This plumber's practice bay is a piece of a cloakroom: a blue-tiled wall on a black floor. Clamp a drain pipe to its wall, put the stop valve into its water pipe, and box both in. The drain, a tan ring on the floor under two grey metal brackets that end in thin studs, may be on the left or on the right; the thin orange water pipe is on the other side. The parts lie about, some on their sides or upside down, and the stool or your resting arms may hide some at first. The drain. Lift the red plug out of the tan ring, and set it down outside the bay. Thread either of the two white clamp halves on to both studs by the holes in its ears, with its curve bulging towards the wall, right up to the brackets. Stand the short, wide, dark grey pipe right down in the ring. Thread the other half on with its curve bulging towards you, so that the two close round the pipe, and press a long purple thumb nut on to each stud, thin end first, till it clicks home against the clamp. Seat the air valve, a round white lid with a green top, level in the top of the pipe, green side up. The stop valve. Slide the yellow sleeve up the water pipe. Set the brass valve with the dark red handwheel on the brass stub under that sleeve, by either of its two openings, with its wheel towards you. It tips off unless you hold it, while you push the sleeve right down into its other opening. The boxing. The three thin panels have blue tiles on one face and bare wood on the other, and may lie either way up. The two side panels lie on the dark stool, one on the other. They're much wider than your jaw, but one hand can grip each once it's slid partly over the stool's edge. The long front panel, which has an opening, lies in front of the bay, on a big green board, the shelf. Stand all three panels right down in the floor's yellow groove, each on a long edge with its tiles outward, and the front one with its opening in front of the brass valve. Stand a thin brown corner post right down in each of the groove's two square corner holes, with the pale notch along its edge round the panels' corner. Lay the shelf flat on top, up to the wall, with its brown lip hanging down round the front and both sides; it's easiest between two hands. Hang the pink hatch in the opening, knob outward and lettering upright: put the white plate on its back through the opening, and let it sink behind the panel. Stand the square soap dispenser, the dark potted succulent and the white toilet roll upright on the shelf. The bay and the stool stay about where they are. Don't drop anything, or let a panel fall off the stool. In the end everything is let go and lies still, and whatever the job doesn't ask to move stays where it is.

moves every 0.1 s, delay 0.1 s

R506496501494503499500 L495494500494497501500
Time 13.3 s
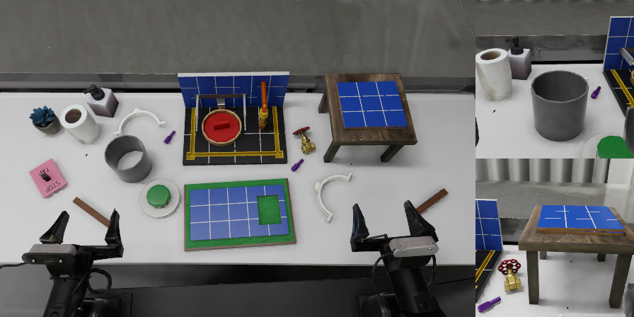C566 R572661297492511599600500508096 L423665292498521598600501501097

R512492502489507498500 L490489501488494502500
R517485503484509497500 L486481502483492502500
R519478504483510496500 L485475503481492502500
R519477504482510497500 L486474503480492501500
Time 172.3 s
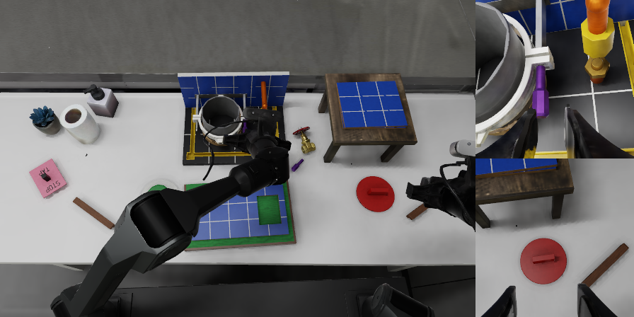C566 R590642301509580560599499486036 L506686350484571569597522500019

L525497480490519497500
L527507482490521496500
L529517480490522495514
L528523479490522495514
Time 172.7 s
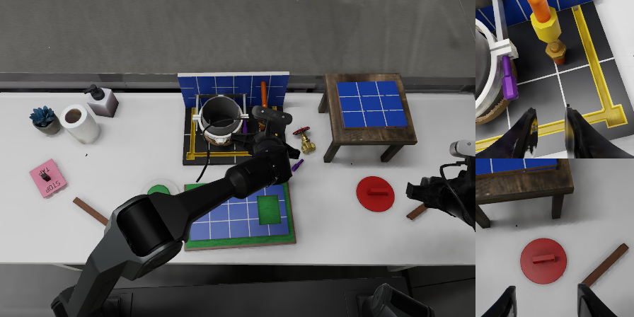C566 R590642301509580560599499486036 L513683344498578563596519479023

L529525477491522494507
L529523477492521493500
L522515484495515493500
L521511485496514492500
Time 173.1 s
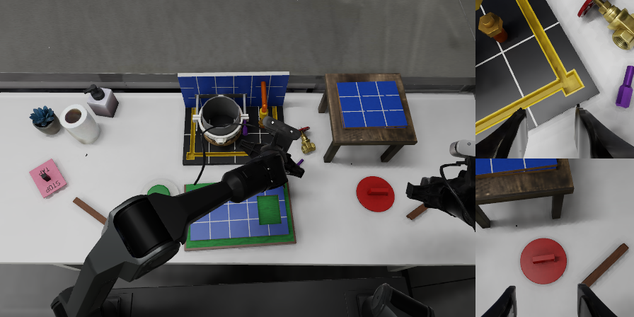C566 R590642301509580560599499486036 L519690338512583554590515458032

L521509486496513491500
L522509486496513491500
L519506489497509491500
L517504491498507491500
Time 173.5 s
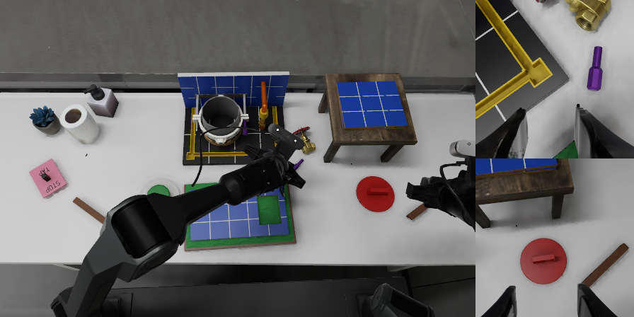C566 R590642301509580560599499486036 L524694333523585548582510444032

L516503492499506490500
L517502492499506490500
L517501492499506490500
L517500492498506490500
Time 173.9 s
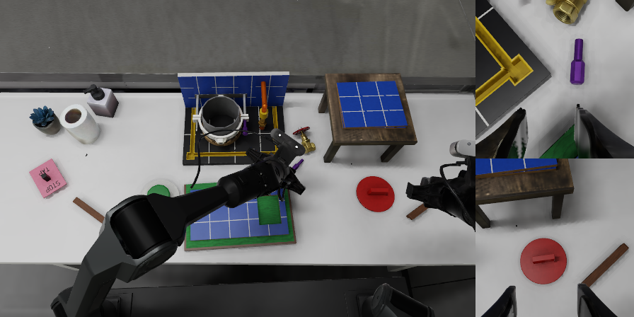C566 R590642301509580560599499486036 L526696331528584546578508437032

L517499493498506490500
L516498495499504490500
L513497497499502491500
L512496499499500491500
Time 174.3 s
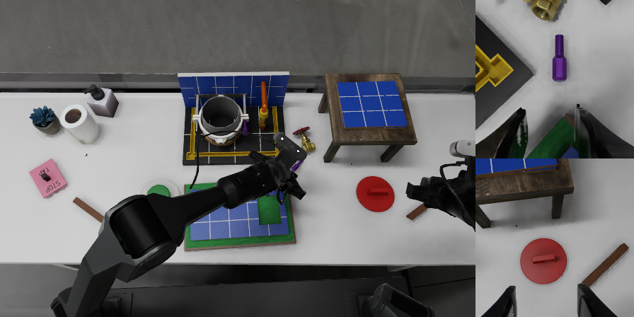C566 R590642301509580560599499486036 L527698329533584542573505432032

L511495500499500492500
L511495500499499491500
L511495500499499491500
L511495500499499492500
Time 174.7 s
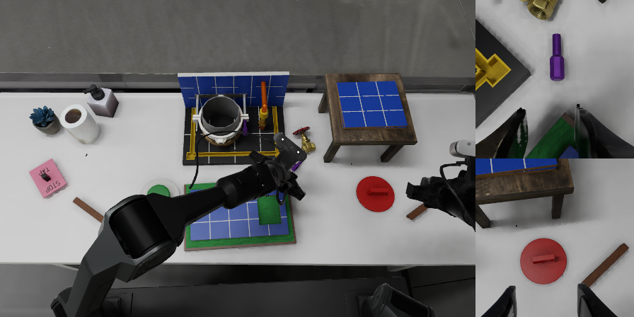C566 R590642301509580560599499486036 L528698328535584542573504431032

L509495501500499493500
L506496501500499495500
L504498501
L502499500
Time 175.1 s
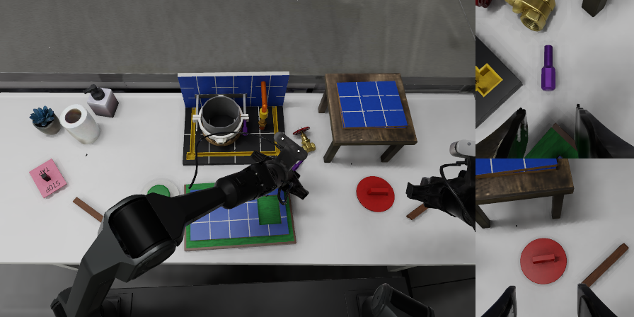C566 R590642301509580560599499486036 L530697329539582542573500432032

hold
hold
hold
L505510505
